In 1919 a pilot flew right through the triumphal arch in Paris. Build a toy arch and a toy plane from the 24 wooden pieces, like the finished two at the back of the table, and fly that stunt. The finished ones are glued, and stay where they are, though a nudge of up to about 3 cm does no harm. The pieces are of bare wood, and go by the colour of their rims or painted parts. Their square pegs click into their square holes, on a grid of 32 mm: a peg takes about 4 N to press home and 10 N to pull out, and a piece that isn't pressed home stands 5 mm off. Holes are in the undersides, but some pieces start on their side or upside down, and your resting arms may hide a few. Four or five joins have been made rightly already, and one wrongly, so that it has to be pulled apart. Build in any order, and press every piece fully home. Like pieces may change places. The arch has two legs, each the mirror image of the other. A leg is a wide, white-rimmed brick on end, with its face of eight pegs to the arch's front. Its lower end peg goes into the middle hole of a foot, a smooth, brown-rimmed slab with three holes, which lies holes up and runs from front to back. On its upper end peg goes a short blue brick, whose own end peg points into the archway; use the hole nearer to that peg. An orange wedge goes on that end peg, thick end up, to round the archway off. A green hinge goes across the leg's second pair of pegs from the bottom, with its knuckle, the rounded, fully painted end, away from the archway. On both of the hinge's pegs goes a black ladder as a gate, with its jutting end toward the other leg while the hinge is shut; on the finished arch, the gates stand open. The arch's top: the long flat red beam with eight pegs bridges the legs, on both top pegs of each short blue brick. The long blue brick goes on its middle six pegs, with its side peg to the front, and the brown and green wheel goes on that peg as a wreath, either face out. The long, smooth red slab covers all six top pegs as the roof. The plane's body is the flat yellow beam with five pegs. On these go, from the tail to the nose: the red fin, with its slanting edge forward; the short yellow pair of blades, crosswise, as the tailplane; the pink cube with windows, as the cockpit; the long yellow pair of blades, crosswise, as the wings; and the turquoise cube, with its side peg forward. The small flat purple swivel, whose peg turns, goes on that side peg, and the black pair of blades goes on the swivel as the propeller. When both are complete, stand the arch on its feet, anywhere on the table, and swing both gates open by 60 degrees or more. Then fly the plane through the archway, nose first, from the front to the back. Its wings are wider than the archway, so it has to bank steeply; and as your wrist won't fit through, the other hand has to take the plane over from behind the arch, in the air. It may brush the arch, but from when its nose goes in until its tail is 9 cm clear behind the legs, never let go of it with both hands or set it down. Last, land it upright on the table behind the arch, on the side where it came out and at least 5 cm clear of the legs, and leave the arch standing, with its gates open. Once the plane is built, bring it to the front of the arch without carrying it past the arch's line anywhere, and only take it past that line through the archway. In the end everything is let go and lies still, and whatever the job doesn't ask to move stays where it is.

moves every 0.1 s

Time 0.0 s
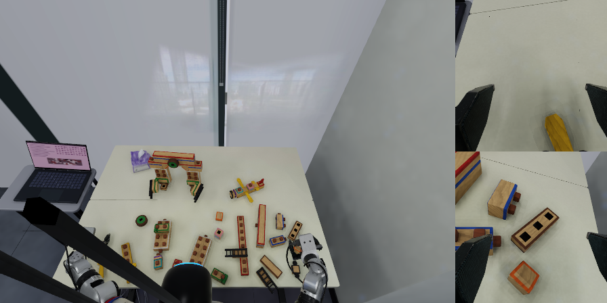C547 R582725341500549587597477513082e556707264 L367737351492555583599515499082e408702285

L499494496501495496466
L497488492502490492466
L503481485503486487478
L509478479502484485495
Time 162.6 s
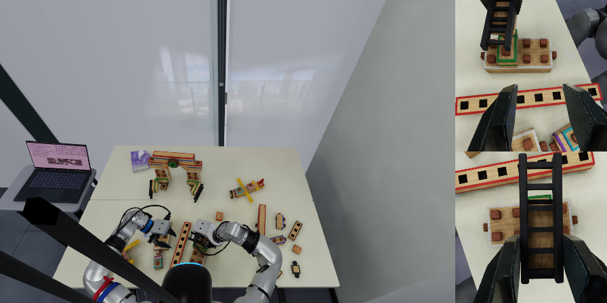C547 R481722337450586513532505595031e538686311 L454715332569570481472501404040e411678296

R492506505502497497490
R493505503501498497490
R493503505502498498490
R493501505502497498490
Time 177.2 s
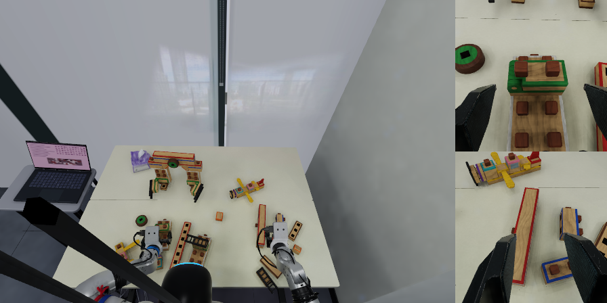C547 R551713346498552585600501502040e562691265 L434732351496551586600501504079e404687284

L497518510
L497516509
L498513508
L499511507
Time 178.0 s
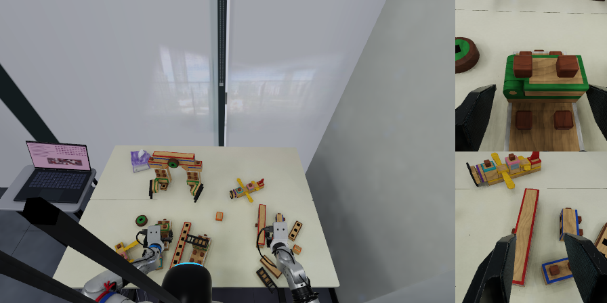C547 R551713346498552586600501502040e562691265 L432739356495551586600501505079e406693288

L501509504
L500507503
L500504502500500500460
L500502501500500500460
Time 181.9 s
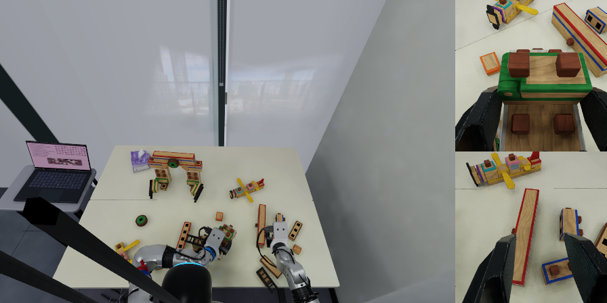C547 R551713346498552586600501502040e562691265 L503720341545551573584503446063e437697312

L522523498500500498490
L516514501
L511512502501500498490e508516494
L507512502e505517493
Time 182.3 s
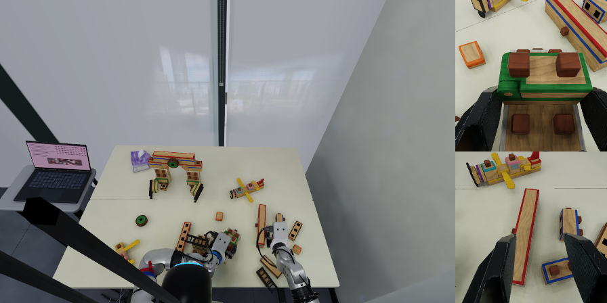C547 R551713346498552586600501502040e562691265 L508728340545553572584502446063e442702310

L507511501502500498490
L507505502503501497490
L506505501502500498490
L505504501
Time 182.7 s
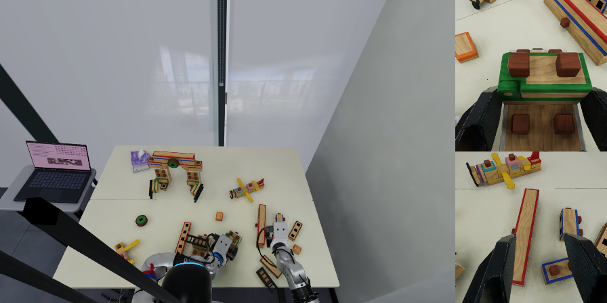C547 R551713346498552586600501502040e562691265 L509733340545553572584502446063e443706309

L506503500502500498490
L505503500502501497490
L506503500502501497490
L505502500
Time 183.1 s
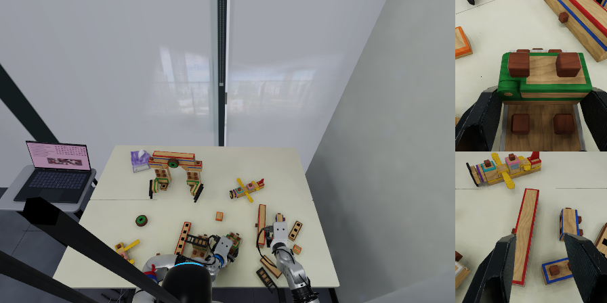C547 R551713346498552586600501502040e562691265 L510736339545552572584502446063e444708308

L504499501
L503496500
L504494500
L504494500
L504494500
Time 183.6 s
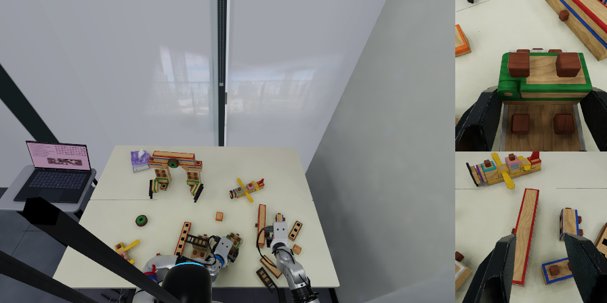C547 R551713346498552586600501502040e562691265 L510737339545552572584502446063e444708307

L503494500
L503495500
L502496500
L501497501
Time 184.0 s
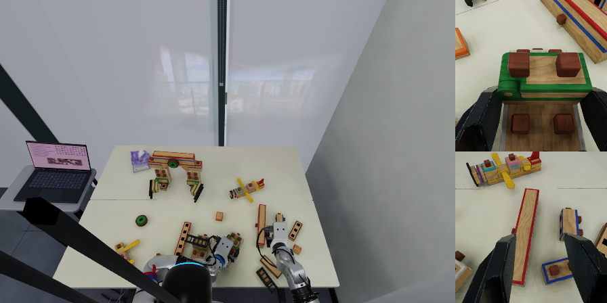C547 R551713346498552586600501502040e562691265 L511736339546551573584501446063e444708307

L501498500
hold
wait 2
L500504500
L500508500
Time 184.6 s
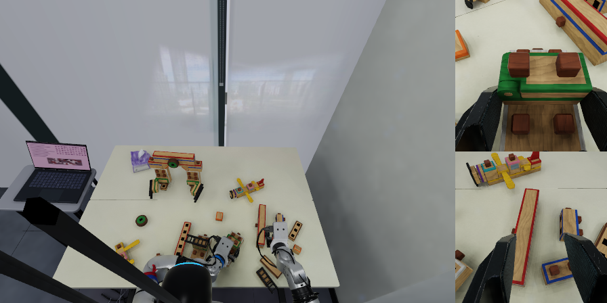C547 R551713346498552586600501502040e562691265 L511735340547550573584501446063e444708307

L500511500
L499513500
L499509499
L499509499
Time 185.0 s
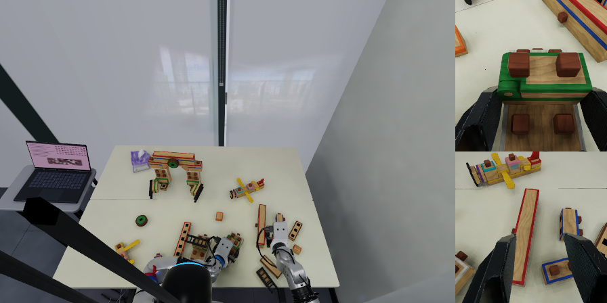C547 R551713346498552586600501502040e562691265 L511738340547550573584501446063e444710307

L500510499
L500511499
L499509499499500501518
L499506499499500501518
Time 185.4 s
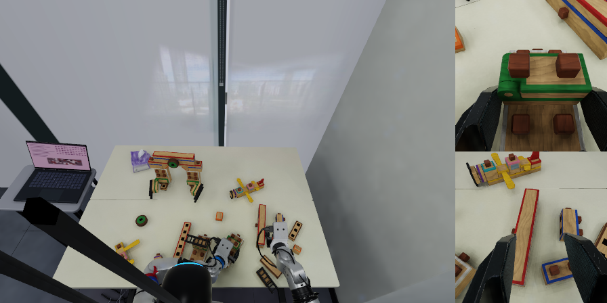C547 R551713346498552586600501502040e562691265 L511740340547550573584501446071e444710306

L499504499499500501515
L499505498
L499505498
L499505498
L499505498
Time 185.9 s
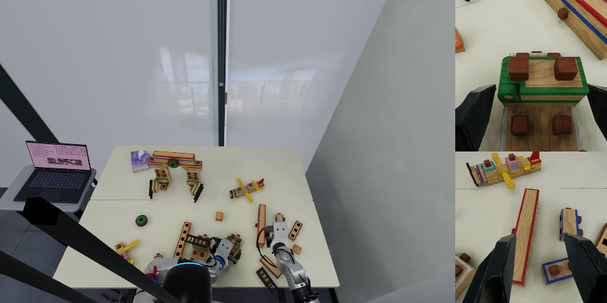C547 R551713346498552586600501502040e562691265 L511740340547550573584501446079e444711306

L499504498
L499503499
L500502499
hold
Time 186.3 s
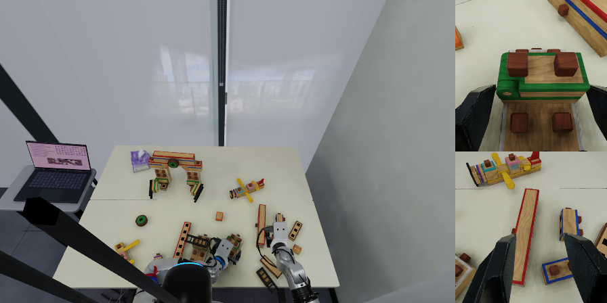C547 R551713346498552586600501502040e562691265 L511740340547550573584501445079e444711306

hold
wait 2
R504504495503499505507 L498494497
R509508491506497509507 L496489495
R514513481509493508500 L495481491
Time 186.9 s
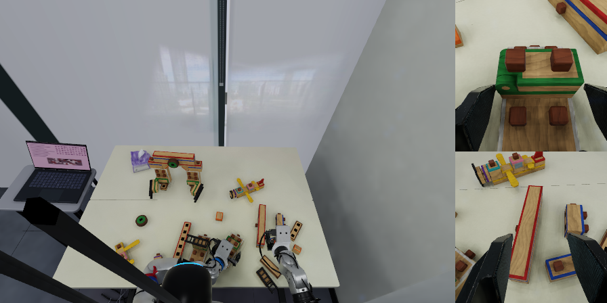C547 R552716344492548587600509505046e561694260 L511739338547551572584501445079e444710306

R516513474510490504500 L494477491
R513510474509490501500 L495479492
R507508472507488497500 L490474492
R502510467505486495500 L484469491500499499500
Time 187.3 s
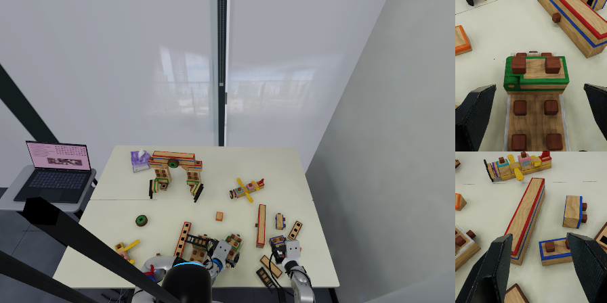C547 R556720334480540589598511517047e557698250 L508732335547551572584501445079e441708307

R501511467503487495500 L483468491
R498510469501487495500 L479471491
R496511469499488495500 L472473494499500498500
R494513466498488495500 L466472496
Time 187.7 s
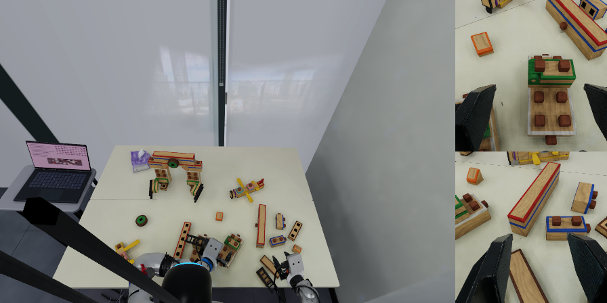C547 R556724323469540586595505532047e554697242 L499722333546552572584500446079e434703308

R496509476499491496500 L479479496
R494510475498491496500 L478485492
R492513471497490497500 L473490490501501500500
R492515467496489497500 L468491489502501501500
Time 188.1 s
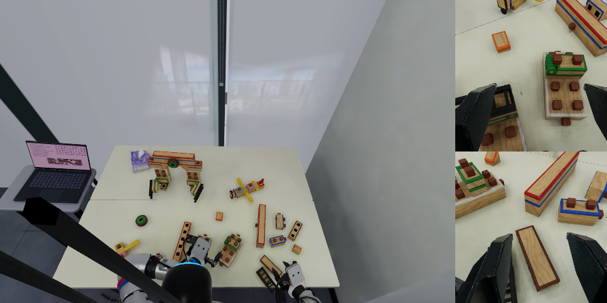C547 R554727315461543581590501543047e551696238 L489718330546551572584500447079e424699306

R493511476497492498500 L480492490
R493512480496493498500 L491495494
R493513482496495499500 L498498498
R493514482496495499500
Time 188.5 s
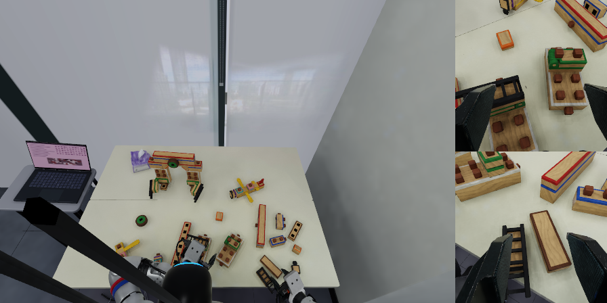C547 R552730309456546577586499550047e550696236 L486716328548551572583500445079e420697303

R494512483496496500500 L498500501
R494511485496496500500 L498500501
R495510487496497501500 L498500501
R495509488497498501500
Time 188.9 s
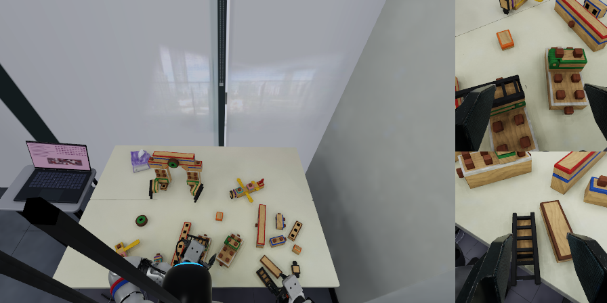C547 R550732306452549573584499555047e549696235 L486716328548551572583500445079e419697303

R496509488497498501500
R496509488497498500500 Le500494502
R497508489497499500500 Le500493502
R497505492
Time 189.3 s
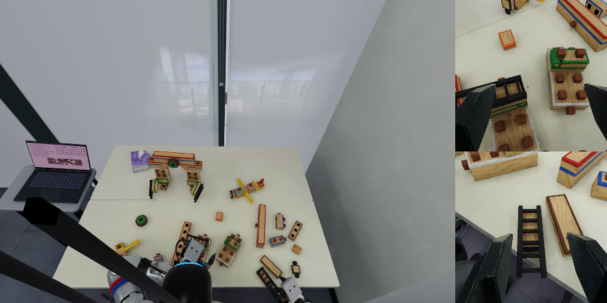C547 R550734304451550572582499557047e549696235 L485716328547551572584500445079e419696303

R497504493
R498503494
R498503495
R497503495
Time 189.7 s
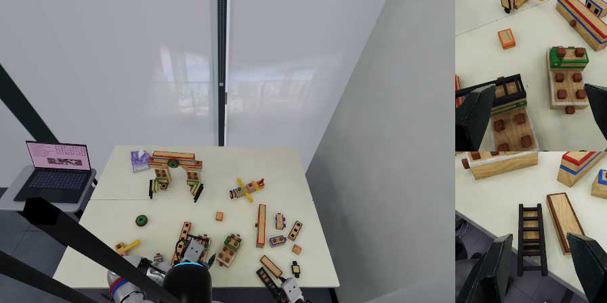C547 R550734304451550572582499557047e548696235 L485716328547551572584500445079e419696303

R497503495
R498502496
R498501498
hold
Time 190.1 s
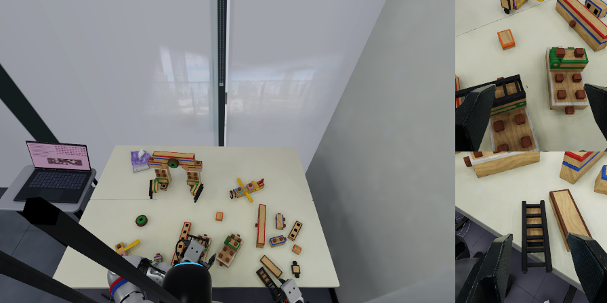C547 R549735303451551571583501556047e548696234 L486716328547551572584500445079e419695303

hold
hold
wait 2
R498510503
R495518505500499501500
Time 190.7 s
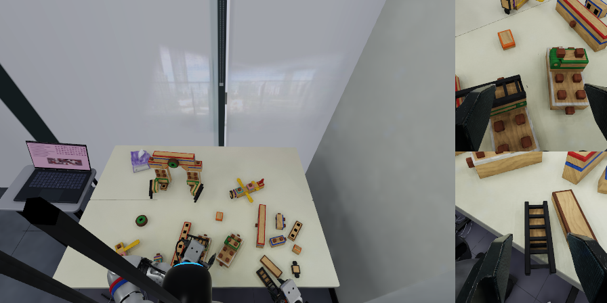C547 R548736303450550571582501557047e548696234 L486716328547551572584500445079e419695303

R496522506
R497520505
R497516505
R497513504
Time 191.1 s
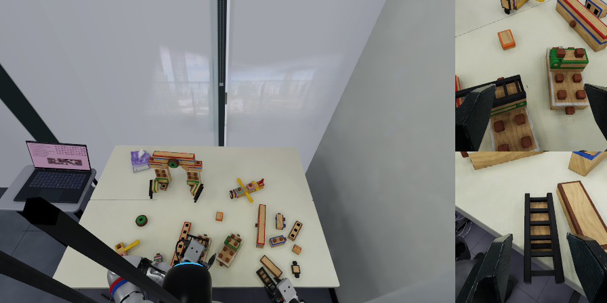C547 R547742305449550570582502558047e548701237 L486716328547551572584500445079e419695303

R498511504
R499508503
R499508504
R498508504
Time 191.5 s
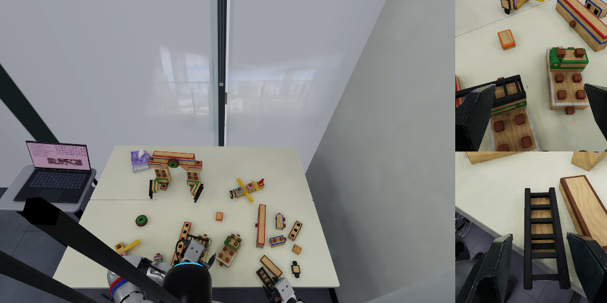C547 R546745306449550570582502558047e548703238 L486716328547551572584500445079e419695303

R498508504
R498507503
R499504503500500500460
R500502502500500500460
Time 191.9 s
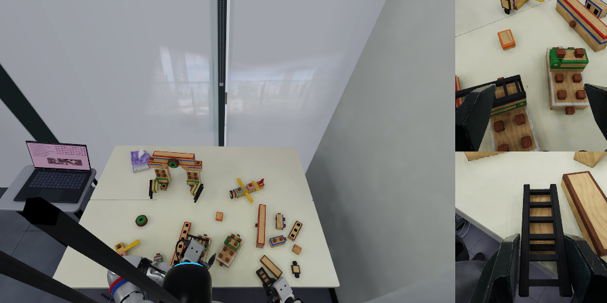C547 R545747307449550570582502558034e547704239 L486716328547551572584500445079e419695303

R501501501500500500466
R501501501500500500470
R501501501500500500470
R500501501500500500470
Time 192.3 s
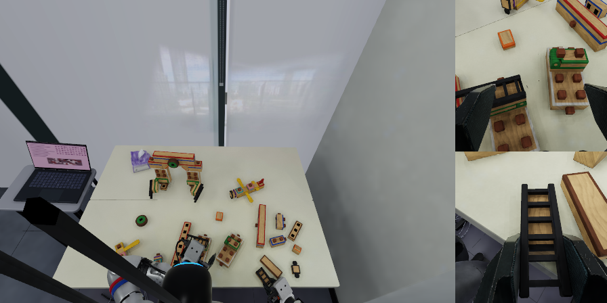C547 R545747307449550570582502558031e547704239 L486716328547551572584500445079e419695303

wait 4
R500495500
R500489500
R500481501
R500472503
